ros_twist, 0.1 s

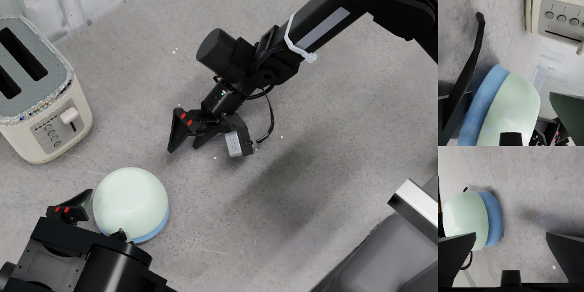R 392 76 47, 10 78 -62, 2 -62 -78, 92. L 400 273 59, 50 -79 -37, 44 -14 89, 91. Camera 41 347 943, 31 -31 -90, -71 -70 0

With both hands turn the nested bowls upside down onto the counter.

right_twist: {linear: {x: -0.085, y: -0.077, z: 0.074}, angular: {x: 0.01, y: 0.03, z: 0.11}}
right_gripper: {position: 0.092}
left_twist: {linear: {x: 0.011, y: 0.047, z: -0.031}, angular: {x: -0.09, y: 0.53, z: 0.25}}
left_gripper: {position: 0.092}
